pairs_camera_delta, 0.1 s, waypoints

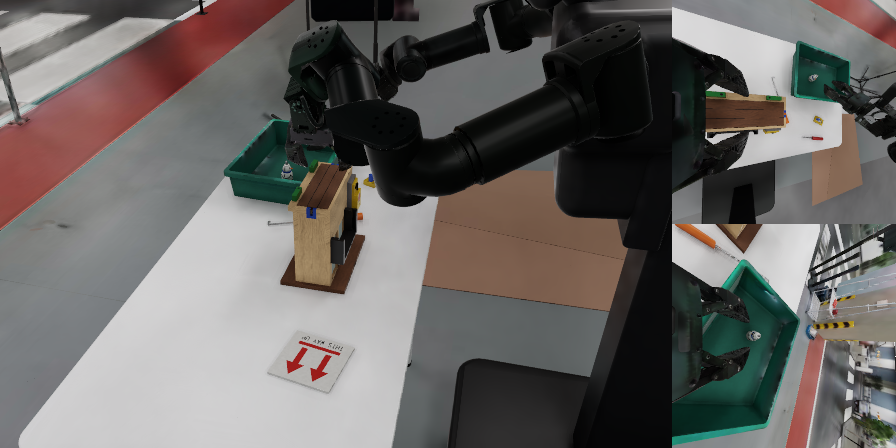R -75 -211 1691, -75 62 23, -18 -53 83, 50. L -26 -112 1305, 10 51 86, 97 12 -19, 69. Camera 837, 0 -84 -54

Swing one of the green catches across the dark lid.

R: position x=+0 y=+0 z=+0 rotation rx=+0.4 ry=-0.6 rz=-0.2 grip=+1 | L: position x=+0 y=-1 z=+0 rotation rx=+0.1 ry=+0.1 rz=+0.0 grip=-1
